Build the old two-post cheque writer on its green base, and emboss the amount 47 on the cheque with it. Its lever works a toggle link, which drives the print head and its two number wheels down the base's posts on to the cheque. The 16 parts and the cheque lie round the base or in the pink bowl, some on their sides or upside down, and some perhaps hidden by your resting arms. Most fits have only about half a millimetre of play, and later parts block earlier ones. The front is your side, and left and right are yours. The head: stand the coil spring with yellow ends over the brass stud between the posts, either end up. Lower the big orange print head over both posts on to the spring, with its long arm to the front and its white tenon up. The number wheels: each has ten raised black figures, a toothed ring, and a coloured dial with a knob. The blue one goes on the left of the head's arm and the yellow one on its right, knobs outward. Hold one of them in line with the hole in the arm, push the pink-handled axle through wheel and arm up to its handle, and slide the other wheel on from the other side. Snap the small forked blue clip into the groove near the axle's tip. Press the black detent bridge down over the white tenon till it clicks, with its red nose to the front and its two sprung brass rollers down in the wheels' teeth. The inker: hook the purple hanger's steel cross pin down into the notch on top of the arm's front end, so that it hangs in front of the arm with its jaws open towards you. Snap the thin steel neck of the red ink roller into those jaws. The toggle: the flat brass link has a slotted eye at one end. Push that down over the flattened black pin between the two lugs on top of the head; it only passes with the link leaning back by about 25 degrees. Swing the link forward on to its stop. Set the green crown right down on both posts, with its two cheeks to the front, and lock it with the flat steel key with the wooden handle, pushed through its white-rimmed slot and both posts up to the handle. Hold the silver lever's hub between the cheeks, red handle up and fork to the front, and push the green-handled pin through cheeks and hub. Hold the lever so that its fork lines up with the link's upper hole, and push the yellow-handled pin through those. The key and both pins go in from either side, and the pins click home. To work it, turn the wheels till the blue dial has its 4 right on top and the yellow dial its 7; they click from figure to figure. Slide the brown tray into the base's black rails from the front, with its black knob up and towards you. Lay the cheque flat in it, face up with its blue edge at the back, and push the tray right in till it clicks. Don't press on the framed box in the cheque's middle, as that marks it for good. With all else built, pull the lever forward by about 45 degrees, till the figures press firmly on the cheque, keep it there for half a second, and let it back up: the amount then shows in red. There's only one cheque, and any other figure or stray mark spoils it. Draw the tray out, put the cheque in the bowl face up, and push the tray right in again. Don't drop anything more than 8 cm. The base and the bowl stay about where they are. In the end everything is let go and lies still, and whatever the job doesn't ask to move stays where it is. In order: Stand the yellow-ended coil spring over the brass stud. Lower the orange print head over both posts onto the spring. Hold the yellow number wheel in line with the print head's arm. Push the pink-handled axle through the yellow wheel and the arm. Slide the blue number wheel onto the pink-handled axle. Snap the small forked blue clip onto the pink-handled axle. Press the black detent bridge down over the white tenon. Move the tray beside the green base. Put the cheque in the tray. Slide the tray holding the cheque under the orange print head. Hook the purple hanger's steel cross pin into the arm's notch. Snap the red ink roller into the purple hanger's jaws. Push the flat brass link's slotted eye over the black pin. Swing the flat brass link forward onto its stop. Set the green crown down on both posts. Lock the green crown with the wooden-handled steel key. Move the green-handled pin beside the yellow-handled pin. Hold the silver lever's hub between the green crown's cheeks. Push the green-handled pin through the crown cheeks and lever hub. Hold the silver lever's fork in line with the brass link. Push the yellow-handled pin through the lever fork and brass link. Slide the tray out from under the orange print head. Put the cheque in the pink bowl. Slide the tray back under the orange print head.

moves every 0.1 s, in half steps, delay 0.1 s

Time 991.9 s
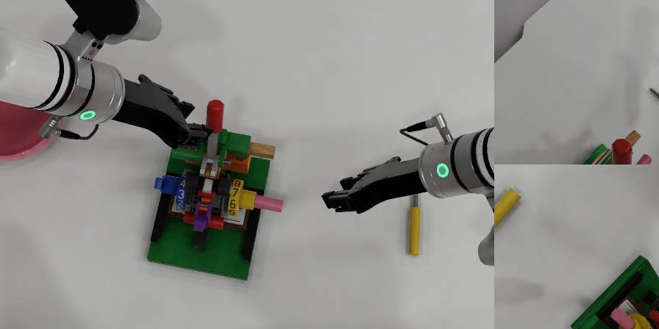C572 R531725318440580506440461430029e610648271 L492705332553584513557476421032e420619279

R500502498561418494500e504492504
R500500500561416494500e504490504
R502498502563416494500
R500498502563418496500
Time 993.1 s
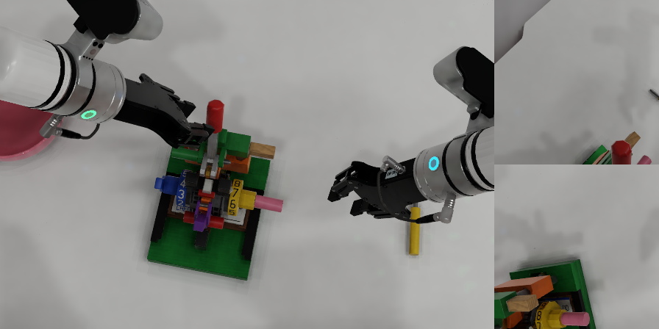C572 R534727316452587504582547466029e609644275 L493705332553584513557476421032e420619279

R540522486505482464500
R544524482503482464500
R550528479503482466500
R546528476503484472500
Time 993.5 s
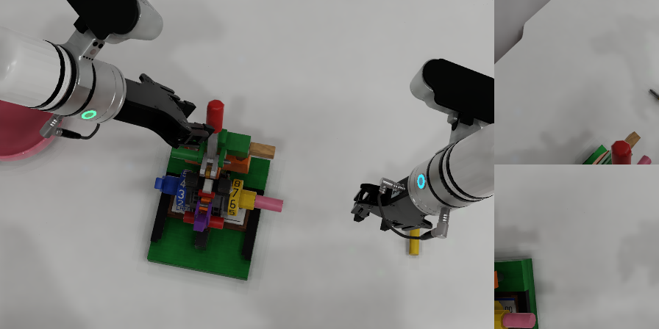C572 R543733312475597502594524478029e606639281 L493705332553584513557476421032e420619279

R538526478500488480500
R532520481500490484500
R528518485499492486500e493492509
R521516488501494490500e493494507
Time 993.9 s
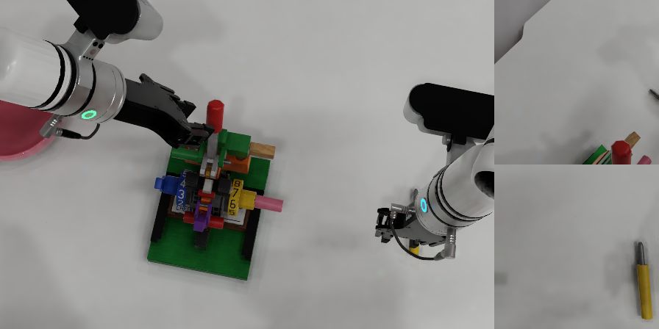C572 R551738307490600500599510486029e604639283 L493705332553584513557476421032e420619279

R517510494501496492500
R517508494501496494500
R513508495501498494500
R511508493501498494500
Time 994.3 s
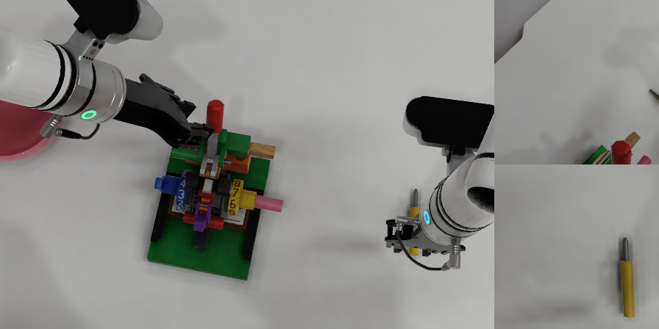C572 R555740305496600500599504489029e603638284 L493705332553584513557476421032e420619279

R511508493
R511508493500496496500
R511508493
R504504496
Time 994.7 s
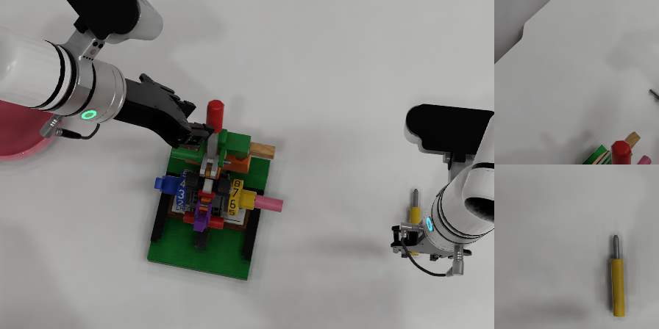C572 R557741304499600500600501491029e602639284 L493705332553584513557476421032e420619279

hold
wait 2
L499486506501496492500
L501472510502492484500
L498488516504488476495
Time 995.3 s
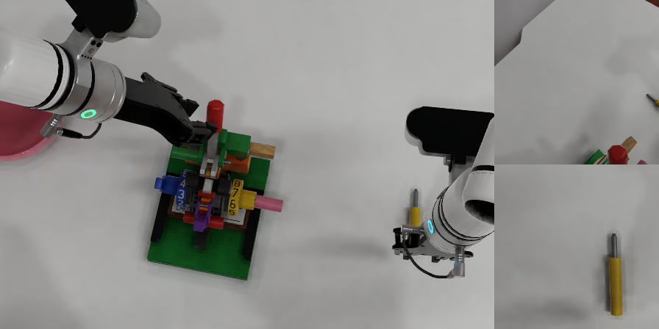C572 R557742304499600500600501491029e603639284 L494703333556581514557474422032e419620278

L500508518505488472495
L501524508502490484500
L508522505498496496500
L510516501
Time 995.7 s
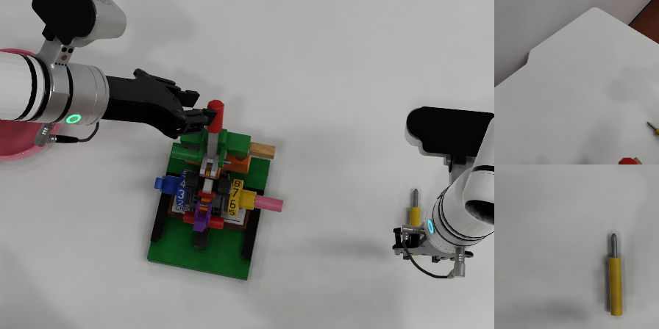C572 R557742304499600500600501491029e603639283 L494704336566573520558468425028e415627274

L504510500
L504510500
L506512503
L508512503
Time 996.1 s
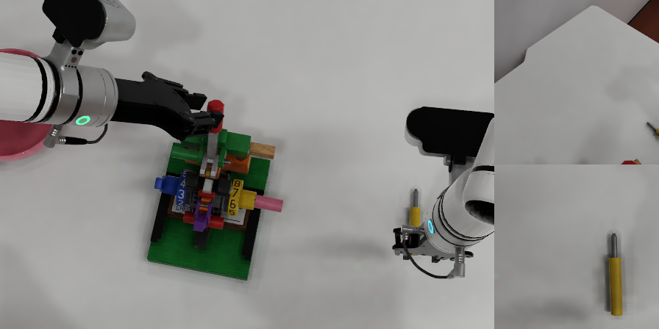C572 R557742304499600500600501491029e603639283 L496706336566573519557467425028e416629275

L508512505
L504508504
L502504502
hold
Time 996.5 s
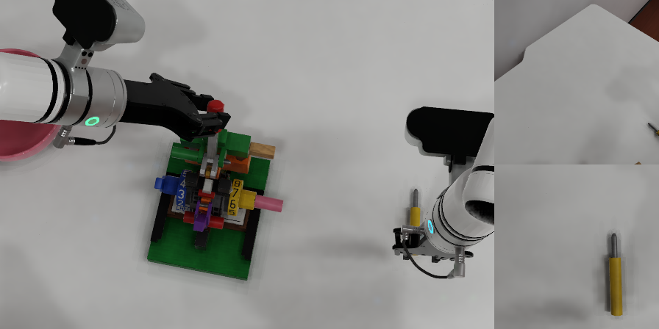C572 R557742304499600500600501491029e603639283 L498708336566573519557467425028e418630276

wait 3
L502506500
L506510503
L506508501
L504502500500500500473
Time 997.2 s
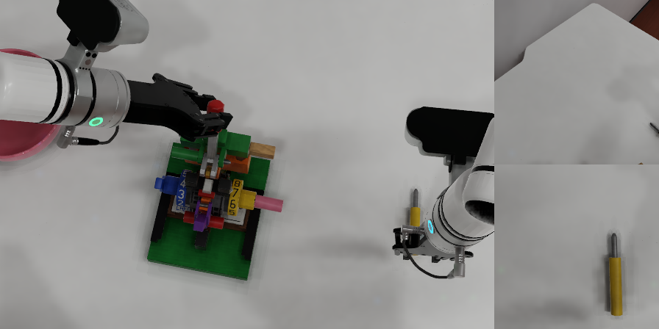C572 R557742304499600500600501491029e603639283 L498709337566573519557468425028e419631276

L502500500500500500473
L500500500500498500484
L500500500500498500484
L500500500500500498484
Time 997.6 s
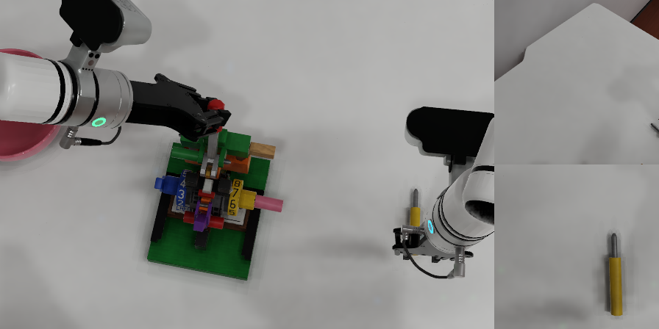C572 R557742304499600500600501491029e603639283 L499709337566573520558468425018e419631276

hold
hold
hold
hold
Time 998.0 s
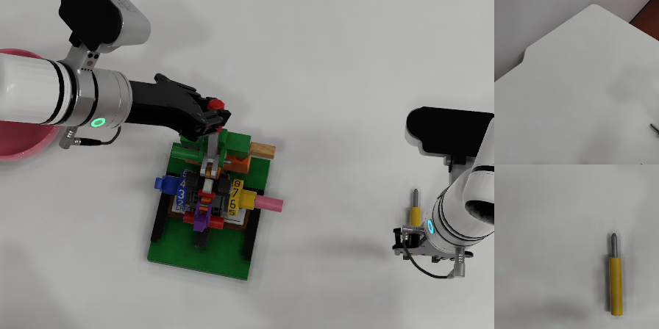C572 R557742304499600500600501491029e603639283 L499709337566572520557468425018e418631276

L498498496506500499490
L499496492514500497490
L497496492516500498490
L495496491516498498490
L495496491516498498490
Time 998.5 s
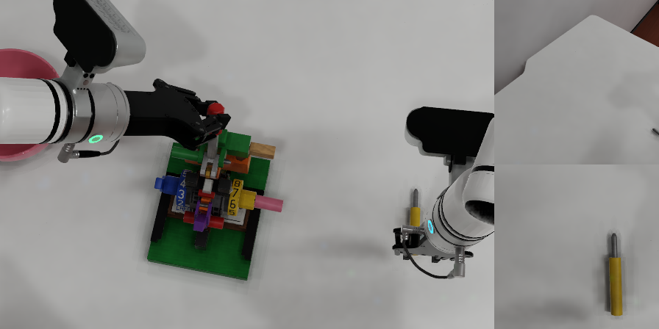C572 R557742304499600500600501491029e603639283 L499708336567569526557474422018e414632272

L495496491514500497490
L495498491514500497490
L495498491516500498490
L495498491516500498490
